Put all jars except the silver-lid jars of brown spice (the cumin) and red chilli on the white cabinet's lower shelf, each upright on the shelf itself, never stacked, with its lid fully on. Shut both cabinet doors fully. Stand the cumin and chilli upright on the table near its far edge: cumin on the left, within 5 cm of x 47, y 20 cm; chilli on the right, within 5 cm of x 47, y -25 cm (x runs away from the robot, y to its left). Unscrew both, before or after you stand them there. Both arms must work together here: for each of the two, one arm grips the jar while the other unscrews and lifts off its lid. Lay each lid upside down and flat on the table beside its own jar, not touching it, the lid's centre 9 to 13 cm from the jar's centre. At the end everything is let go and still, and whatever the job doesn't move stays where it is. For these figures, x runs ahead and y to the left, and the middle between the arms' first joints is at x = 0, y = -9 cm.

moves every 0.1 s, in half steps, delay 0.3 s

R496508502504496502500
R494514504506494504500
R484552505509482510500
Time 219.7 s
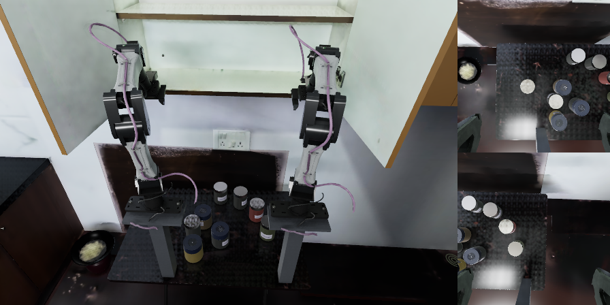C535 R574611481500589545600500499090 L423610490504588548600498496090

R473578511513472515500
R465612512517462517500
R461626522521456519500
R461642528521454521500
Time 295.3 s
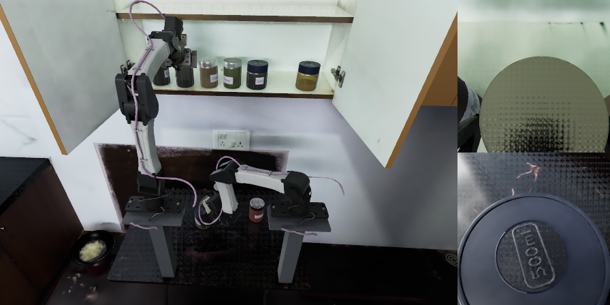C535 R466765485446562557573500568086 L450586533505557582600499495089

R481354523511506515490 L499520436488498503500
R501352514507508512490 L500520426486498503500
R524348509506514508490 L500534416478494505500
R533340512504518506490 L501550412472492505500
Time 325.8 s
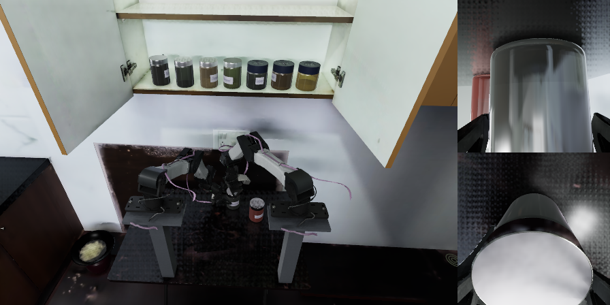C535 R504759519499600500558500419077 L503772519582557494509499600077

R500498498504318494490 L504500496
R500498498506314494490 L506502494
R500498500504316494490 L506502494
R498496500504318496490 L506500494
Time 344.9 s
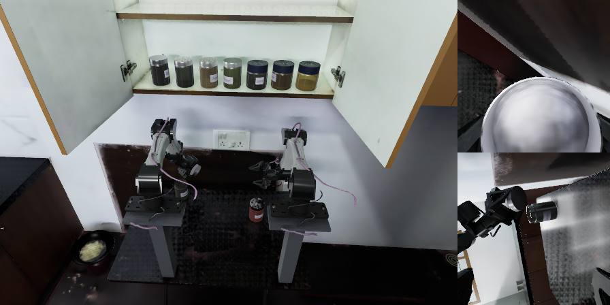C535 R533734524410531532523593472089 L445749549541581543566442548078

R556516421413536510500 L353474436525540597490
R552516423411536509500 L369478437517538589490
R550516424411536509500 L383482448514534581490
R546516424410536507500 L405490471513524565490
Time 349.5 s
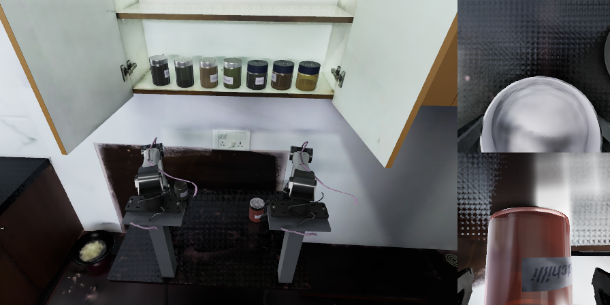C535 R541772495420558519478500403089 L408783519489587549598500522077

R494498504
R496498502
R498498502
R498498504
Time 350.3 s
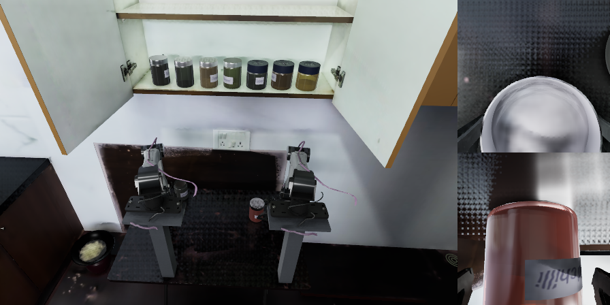C535 R540772496421557520476500403089 L408783520489587549598500522077

hold
R492500500
R488500501
R484500501
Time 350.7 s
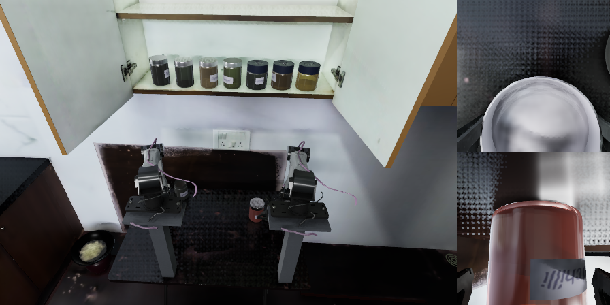C535 R540772497421557521475501403089 L408783520489587549598500522077

R482502501
R486500501
R488500501
R494500500
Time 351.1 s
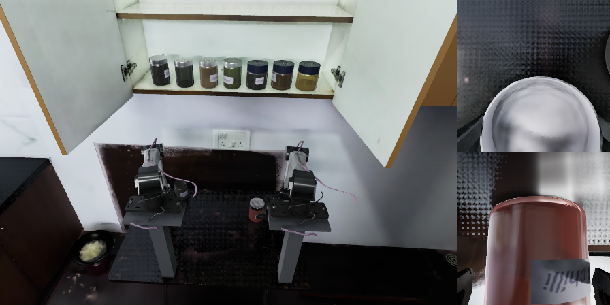C535 R538772497421557520476501403089 L408783520489587549598500522077

hold
hold
hold
hold
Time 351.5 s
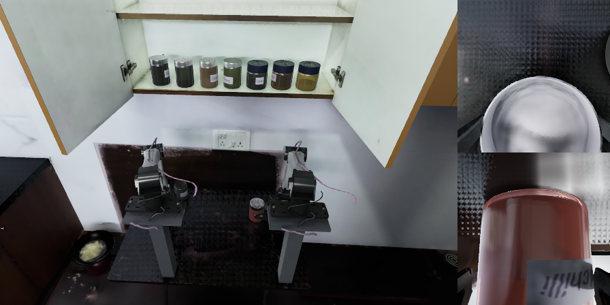C535 R536772497420557520476500403089 L408783520489587549598500522077

R500500498500500500460 L500500500500500500514
R500500498500500500460 L500500500500500500513
R500500500500500500460 L500500500500500500512
R500500500500500500460
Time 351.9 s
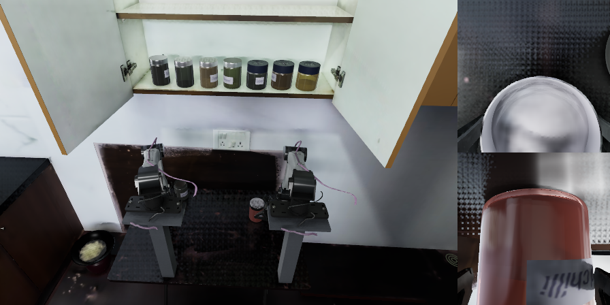C535 R536772497420557520476500403077 L408783520489587549598500522078

R500500500500500500460
hold
R501486512502498500490 L499478512504500500500
R503472526506498502490 L497458520
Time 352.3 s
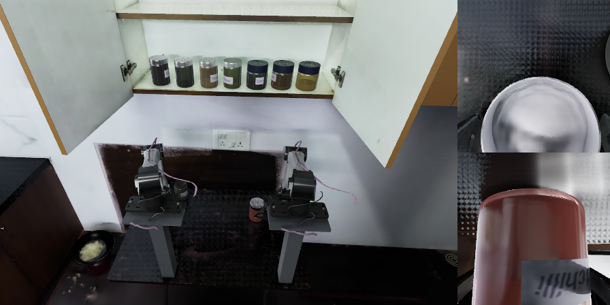C535 R536772497420557520476500403078 L408783519489587548598500522089

R503456528508498502490 L501428524506504500500
R500440530508498502490 L504398538510506501500
R500430532510498503490 L512372549514514503500
R502426540512496503490 L520366547516522505500
R502434544514494503490 L535378526512534505500
R500440542516494503490 L548396508508542504500
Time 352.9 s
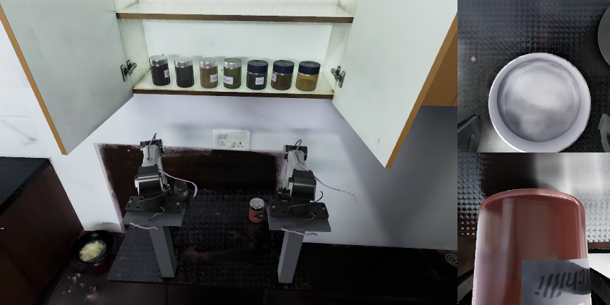C535 R536768494420557518476496403078 L409773517490588547598500520089

R498448536514494503490 L566416493504554506500
R496452530512492503490 L579424486504562506500
R497456528512492503490 L605434475498576508500
R495458528512492503490 L628440467492586508500
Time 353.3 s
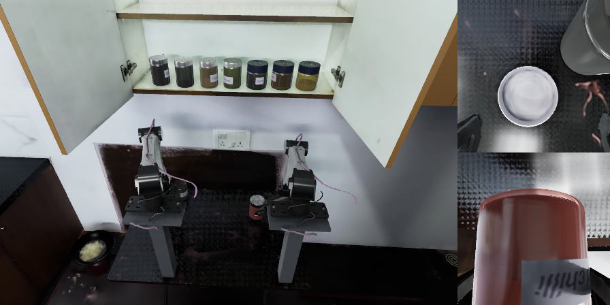C535 R536764495420557518477498403078 L414761514496588547600502505089

R494460532512490503490 L646436473487590513500
R492460532512488503490 L655434478485588519500
R489462525512486505490 L665428486485580523500
R487462521512482505490 L667426491487572525500
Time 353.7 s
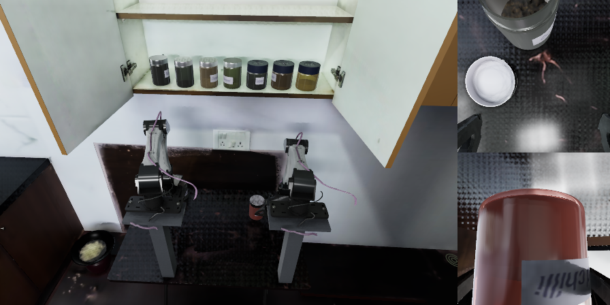C535 R535763493420557516479497402078 L432754507510591540594505466089

R487462519512484505490 L663430476485566527500
R487462517512484505490 L656434466483562527500
R487464517510486505490 L651440454481564527500
R485466515510486505490 L649444448479566525500
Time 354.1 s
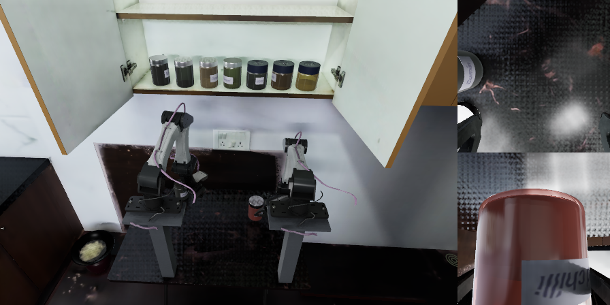C535 R534763491419558510486498401078 L462744506516594529570511429089

R483470511510482505490 L642458433475570525500
R482474509510480505490 L638470421471574525500
R484478509508480504490 L630470425474580529500
R484480505506482504490 L622472428480584533500
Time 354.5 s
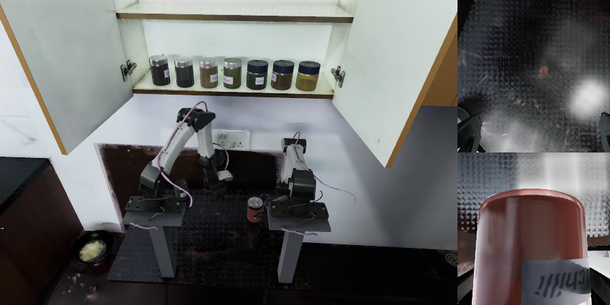C535 R532763488418557505492498400078 L490738500515597517538510408089

R488484501504486504490 L592486427482578535500
R490486497502488504490 L564496425482572537500
R492490496500492504490 L527512433484558535500
R494494498500492504490 L509522444486546531500
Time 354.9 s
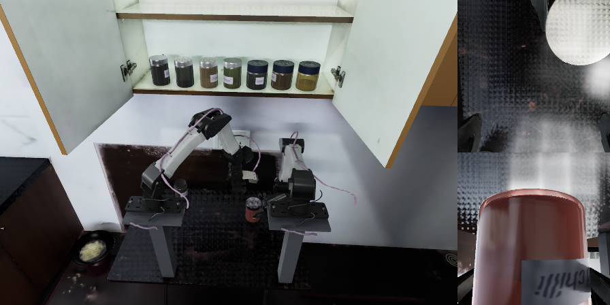C535 R530762488418557500501501400078 L519731495513599509497510401089

R494498498500494504490 L488530459489532525500
R494500496500496504490 L484536469491522520500
R494498494 L489530481495514512500
R494496494 L496522492500508506500
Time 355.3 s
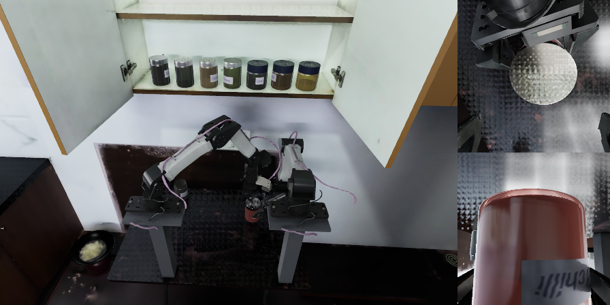C535 R529763488418557498504502400078 L528735488503600503469504405089

R494504496 L504526498
R496514498498496502490 L512536501502504498500
R496522496 L510546499
R496522494 L502552494
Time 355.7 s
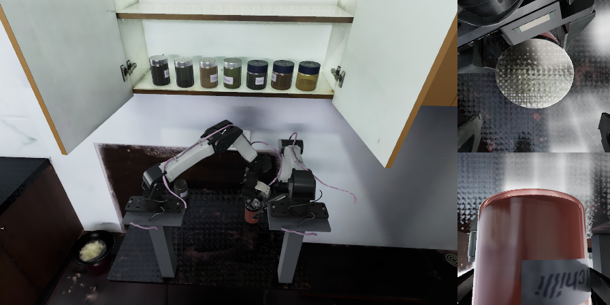C535 R529764487418557498504502400078 L526739487500600502467502406089

R496518492 L500548492
R496516492 L504542494
R498512494496498502490 L504528496
R498510496 L504520498498502502500
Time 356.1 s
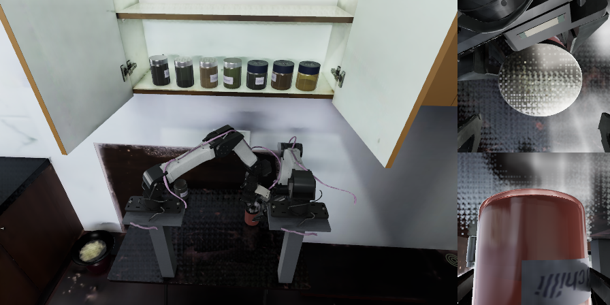C535 R529770487418557497505502400078 L527748488501600503466503406089

R498504498 L500512496
R498500498 L498506496494500502500
L490502491494500504500
R498500496 L493502490494502504500
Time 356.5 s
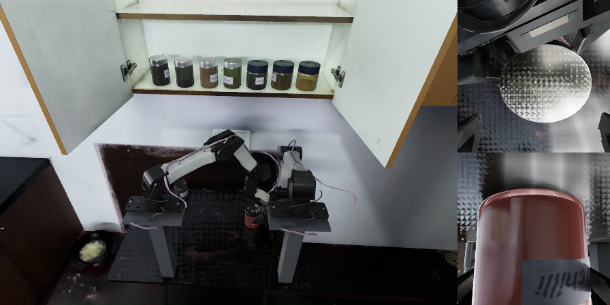C535 R529772486418557497505501400078 L528752488502600504466504406089

R498498496 L493502488494502504500
R498498496 L493502488494502504500
R498498496 L493502488494502504500
R498498496 L495500488494502504500
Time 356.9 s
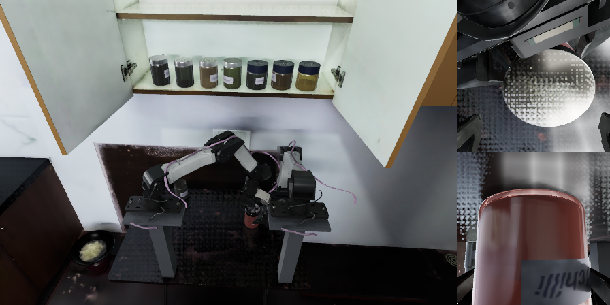C535 R529772486418557496505501400078 L528752488502600504466504406089

L497500490
L498500494
L500500496
hold
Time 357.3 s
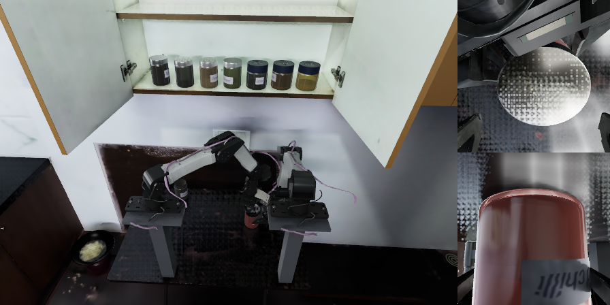C535 R529772486418557496505501400078 L527752487500600501466502406089

hold
hold
hold
L504506496
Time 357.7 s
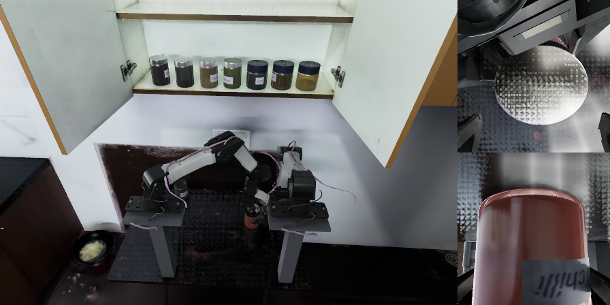C535 R529772486418557496506500400078 L527752487500600500466500406089

L508514492500502498500
L513524489
L515530487500504500500
L515528489
L510524493
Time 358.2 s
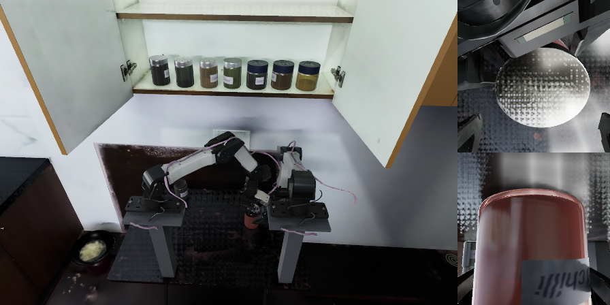C535 R529772486418557496506500400078 L527755486500600500465500406089

L502512496
L502504500
hold
hold
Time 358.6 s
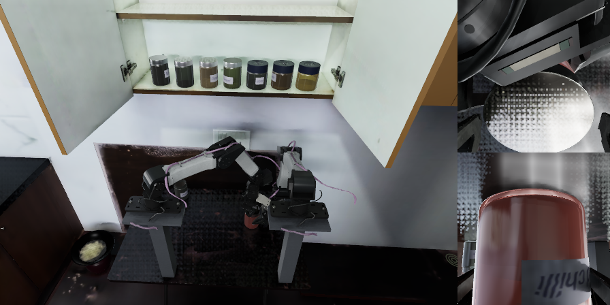C535 R529772485418557496506500400078 L529759485500600500464500407089

hold
hold
L500504498
L500508500
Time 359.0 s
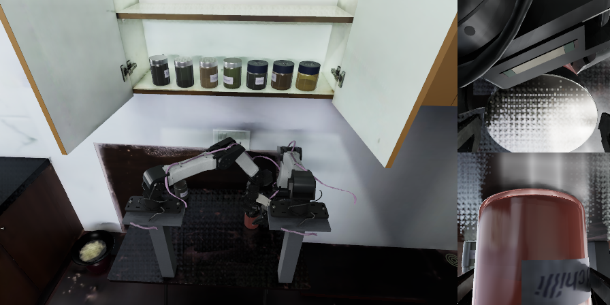C535 R529772485418557495506500400078 L529759485500600500464500407089

L502512500
L502514500
L500510500
L504506500
L506504500
L506502502
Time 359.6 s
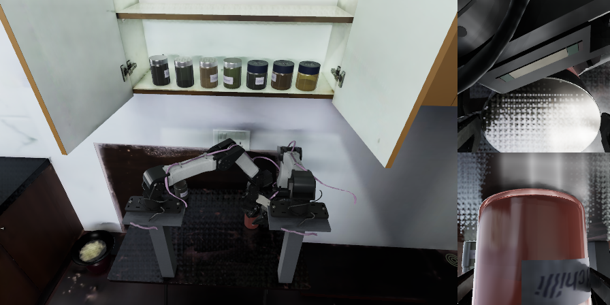C535 R529772485418557495506500400078 L528760485499600500464500407089

L506502502
L506502502
L506502502
L506502502
L506502502
L506502502
L506502500
L504502500
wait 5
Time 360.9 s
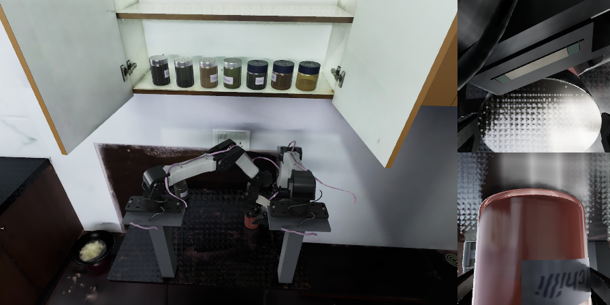C535 R529772485418557496505500400078 L528761485499600500464500407089

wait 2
L502500500500500498460
L504500500500500498460
L500498498500500500460
L498500498500500500460
L496500498500500500460
L498498498500486500490
